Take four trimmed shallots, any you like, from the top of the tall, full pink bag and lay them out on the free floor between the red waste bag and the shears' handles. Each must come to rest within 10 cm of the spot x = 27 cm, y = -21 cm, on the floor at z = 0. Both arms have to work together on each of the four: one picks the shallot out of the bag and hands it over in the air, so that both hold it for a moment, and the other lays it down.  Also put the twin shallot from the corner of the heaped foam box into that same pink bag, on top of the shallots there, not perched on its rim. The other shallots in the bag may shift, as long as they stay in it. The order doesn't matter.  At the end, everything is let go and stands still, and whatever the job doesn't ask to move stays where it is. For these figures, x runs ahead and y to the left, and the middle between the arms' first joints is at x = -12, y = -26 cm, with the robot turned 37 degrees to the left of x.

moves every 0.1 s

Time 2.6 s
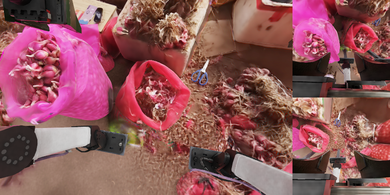C573 R578560297510587549599497483087 L442566318510589544598497483087

L496501501500496499460
L493503501500492497460
L488506502499485495463
L483507504499479493486
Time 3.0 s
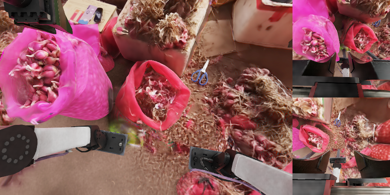C573 R578560297510587549599497483087 L440568318509590543599495490039

L481505505500475492492
L481506506501473491500
L481507506501472491500
L481507507501472491500
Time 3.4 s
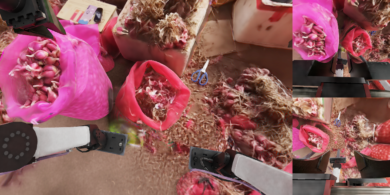C573 R578560297510587549599497483087 L433571319505590543598487516035

L480505507501472491500
L479505507501471491500
L479507507500471491500
L479509507500471491500
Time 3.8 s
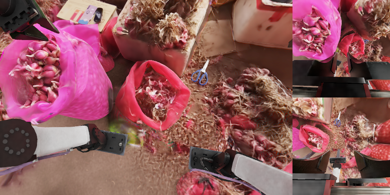C573 R578560297510587549599497483087 L428572319501590545590480539035

L479511508499471491500
L478511507499471491500
L477511508499470491500
L476511507499470491500
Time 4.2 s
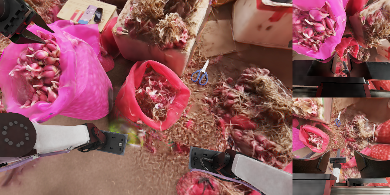C573 R578560297510587549599497483087 L421575320497590543571472564035

L476511507499470492500
L477511507499470492500
L477511507498470492500
L476511506498470492500
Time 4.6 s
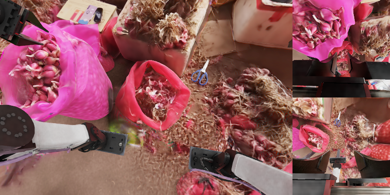C573 R578560297510587549599497483087 L415578321493591540549468581035

L475511506498470491500
L475509505499470492500
L476508505499470492500
L476508506499470492500
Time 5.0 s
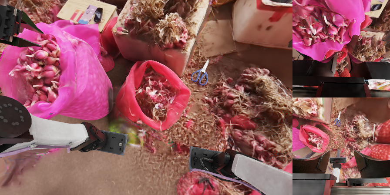C573 R578560297510587549599497483087 L408582322491593536521467592035

L476508506499470492500
L475507506499470493500
L475504506499470493500
L475503506499470494500
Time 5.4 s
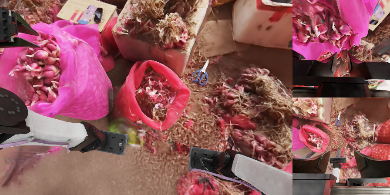C573 R578560297510587549599497483087 L402585323490594531493468594035

L476503504499470493500
L478504502498471493500
L483503500498477494500
L486502499497480495500
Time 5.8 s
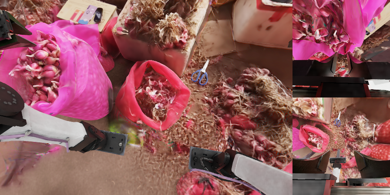C573 R578560297510587549599497483087 L396587325488595529468469590035

L489502498497483495500
L488502497497484495500
L490503495496485495500
L491503494496485495500
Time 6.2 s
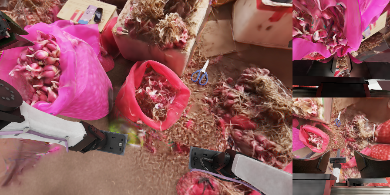C573 R578560297510587549599497483087 L393588326488595528457469585035

L492503495496486495500
L493503494496488495500
L495502494496491496500
L498501493496494497500
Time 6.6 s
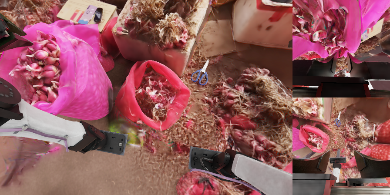C573 R578560297510587549599497483087 L391589326488596526448471580035

L500500493496496498500
L500500493496497498500
L500500493496497498500
L500501493496498499500
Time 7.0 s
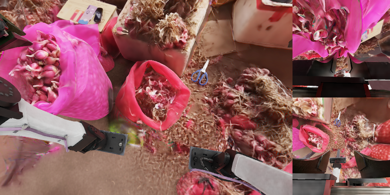C573 R578560297510587549599497483087 L391588326488596525445473579035

L500502494497498499500
L500502496
hold
hold
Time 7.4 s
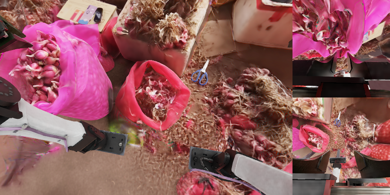C573 R578560297510587549599497483087 L391589324489597522444475579035

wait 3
L498505502
L496511504
L493518506
L492523507
L492522509
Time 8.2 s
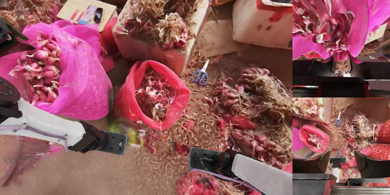C573 R578560297510587549599497483087 L390593324490597520443478579035

L491519510
L492515510502501502500
L493514509
L494514509
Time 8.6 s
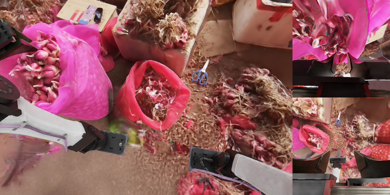C573 R578560297510587549599497483087 L389596326490597521443477579035

L495512507
L495512507
L495513507
L495513507
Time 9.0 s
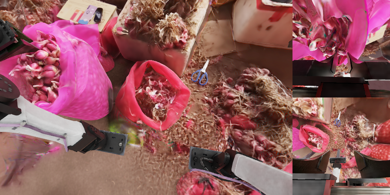C573 R578560297510587549599497483087 L388598327490597521443477579035

L496511506
L497508505
L498507504
L498506504
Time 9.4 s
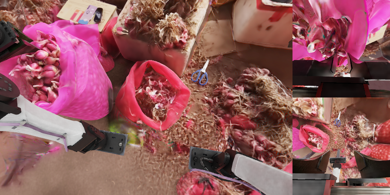C573 R578560297510587549599497483087 L387599327490597521443477579035

L498506504
L499504503
L499503502501501501495
L500502501500501500494
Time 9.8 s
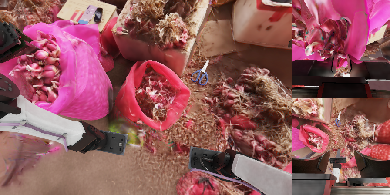C573 R578560297510587549599497483087 L387601328489597521443476579034

L500500501500501500491
L500499501500501501493
L500499501500501501468
L500499501500501501468
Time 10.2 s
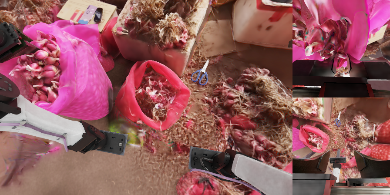C573 R578560297510587549599497483087 L387601328489597521443477579032

L500499501500501500469
hold
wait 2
R496502500500500502472 L500494501501501501490
R492504501500499503472 L500488501
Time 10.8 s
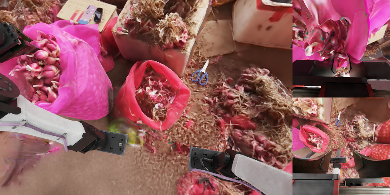C573 R578561297510587549599498483069 L387601328489597521444476579032

R487506501500499506483 L500477501503500502490
R483507502500499508500 L501466500504500502490
R477507503501499510500 L511463496504502502490
R473507503502498512500 L520464491503504500490
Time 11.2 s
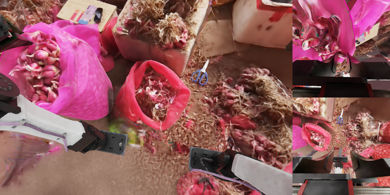C573 R575563297506588547599502484060 L384594330485595527445469578032

R470508503502498513500 L534474485501507498490
R469506503503498514500 L545475483501510497490
R468504503504499514500 L555477482501512497490
R468503502505499514500 L560482480500513495490
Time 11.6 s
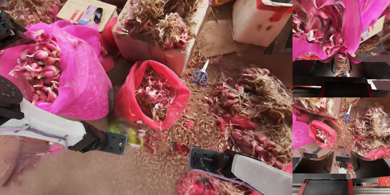C573 R566569298493590544598515486060 L394590329487595527453470583032

R467502502505499514500 L559489479498513494490
R467502503504499515500 L558492480498513493490
R467502504504498515500 L558492479498513493490
R468503503504498515500 L559491479499513492490
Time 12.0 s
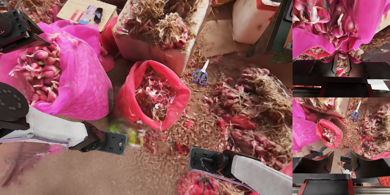C573 R559572299482588544596525488060 L407590326492597525462474589032

R467503502504498515500 L559489478499513491490
R467502502504498515500 L558489478499513490490
R467501503504499515500 L558490477498513489490
R467501504504499516500 L559491476497513488490
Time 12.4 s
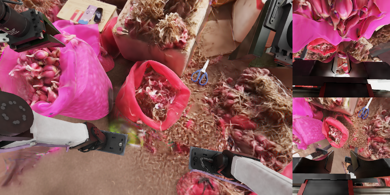C573 R552576299471586542592537489060 L421590324499597524474477594032

R467501503504499516500 L559491476497514487490
R467500503504498516500 L559491475497514487490
R467500503504498516500 L558491474497513487490
R467499503504498516500 L558490473497513487490
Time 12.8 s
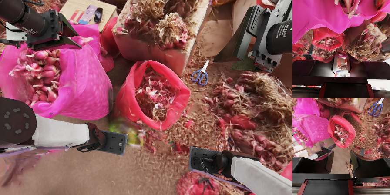C573 R543580300458581541586550490060 L438590321511597520489481598032

R467500503504498516500 L558490473497513486490
R467499503504498516500 L557490473496512485490
R467498504504498516500 L556493472496511484490
R467498504504498516500 L555495472495510483490
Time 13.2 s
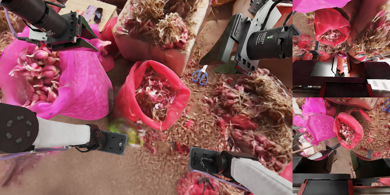C573 R534584301448576540580560491060 L453591318522596515503484599032

R468497504504498516500 L554497473495509482490
R468497503504498517500 L553497476497509480490
R468496503504498517500 L553498479498508479490
R468496503504498517500 L553498482499508478490
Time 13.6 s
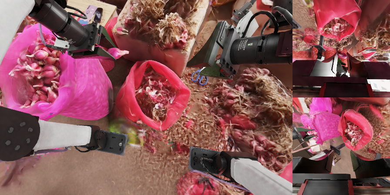C573 R526588301438569538572569491060 L468595312536593505513490599032

R468495504505498517500 L554496485500507477490
R468495504505498517500 L554496486499507477490
R469494504505498516500 L554495486499507477490
R470493505505497516500 L553495486498508477490
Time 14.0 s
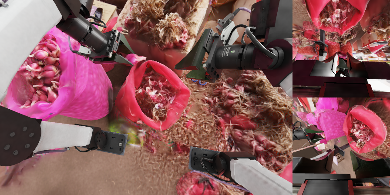C573 R518592302430561537563578491060 L482599309550587499522488597032

R472493506505497515500 L551499487498508476490
R475493506505498513500 L545501489497507476490
R481493505504498510500 L534500492496505480490
R484494505503498508500 L528500494496504481490
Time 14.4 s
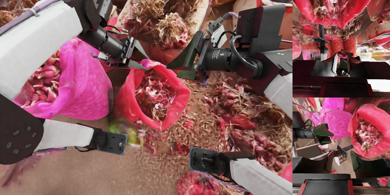C573 R513593303425554538556583494060 L493602306560579494529485595032

R486496505502498507500 L525499493497504482490
R487500503500498506500 L523501491496505482490
R488502501499498505500 L520499491496505484490
R490501501499499505500 L517497492497505485490
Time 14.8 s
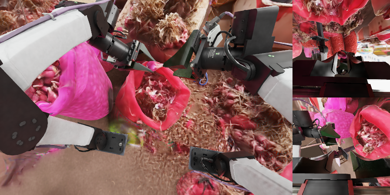C573 R510593304423551538553585495060 L498606306568572491531483594032

R491501501500499504500 L515495491498504486490
R492501501500498504500 L514495490498504486490
R492502501500498503500 L514496490497504487490
R491503501500498503500 L512494491497504488490
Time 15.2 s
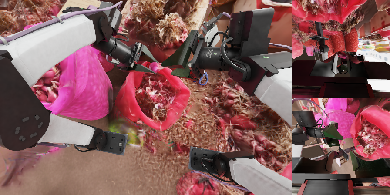C573 R509594305422549539552585496060 L501608306572568489532480593032

R490503501 L509492491496503490490
R492503501 L507490491496502491490
R495501501 L506490491496501492490
R497501500 L506490491496501493490
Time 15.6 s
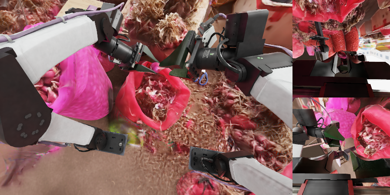C573 R507594305421549538551586496060 L501608306573567489533479592032

R497500499 L506491491496501493490
R497501499 L505491492496501494490
R497501499 L504492493497501495490
R497500499 L503493496498500497490
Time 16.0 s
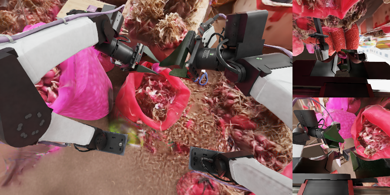C573 R507595306421548538551586496060 L503606305577563486533480592032

R497500499 L501496497
R498499499 L500497498
R499499499 L499498498
R499500499 L499498499
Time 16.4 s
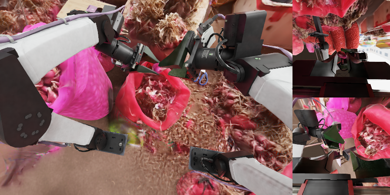C573 R507595306421548537550586496060 L503606304577562486533480592032

L499498499
L499498499
L499498499
L499498499
hold
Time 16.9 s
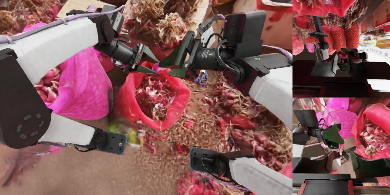C573 R507595305420548537550587496060 L503606304578562486533480592032

hold
hold
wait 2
R497502502
R493503504
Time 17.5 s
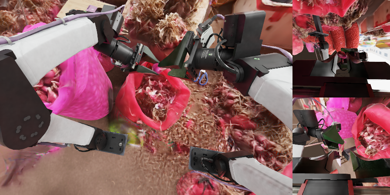C573 R506595305420548537550587496060 L503605304577562486533481593032

R489505505
R490505507
R492504509
R494503510501504498500
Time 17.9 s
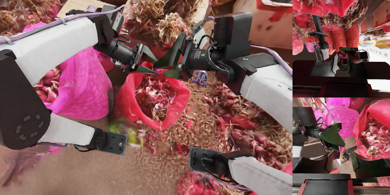C573 R502597306419547534549587496060 L503605304577562486533481593032

R498502509501504498500
R498502509501504498500
R498502510501503498500
R495503510501503498500
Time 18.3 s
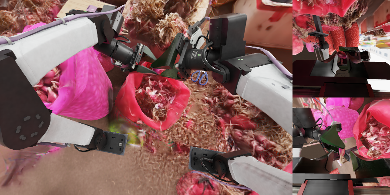C573 R500598306419548534550587495060 L503605304577562486533481593032

R497501509502503499500
R499498509503503499500
R502497509503503499500
R502498508502503498500
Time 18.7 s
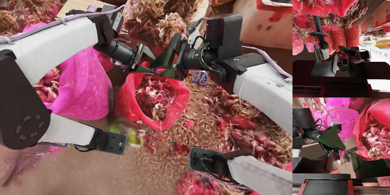C573 R499598307419548534549587496060 L503606304577562486533481593032

R502499507502503498500
R502499507502503498500
R502498506502502499500
R501497505501502499460
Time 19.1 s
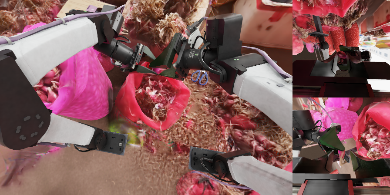C573 R500599308420549536550586495052 L503606304577562486533481593032

R501497504501501500460
R500497503501501500460
R500496502501500500476
R500497502501500500477
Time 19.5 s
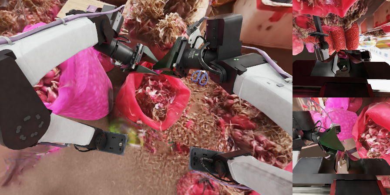C573 R500599308421549537551586495024 L503606304577562486533481593032

R500497502501500500477
R500497502
R500497502
R500497502
R500497502
R500497502
R500497502
